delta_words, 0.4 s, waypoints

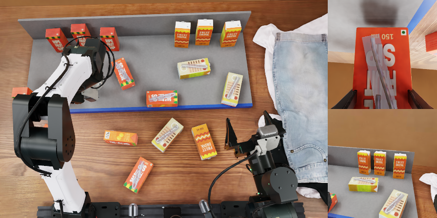R 203 702 201, -20 2 98, 98 0 20, 93. L -341 803 313, -75 66 -6, 13 6 -99, 41. Camera 901, -2 95 31, 100 2 0

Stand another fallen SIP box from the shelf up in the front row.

R right 0 tipaway 0 L right 1 down 6 away 7 tipnear 2 cw 5 tipleft 3 close 8
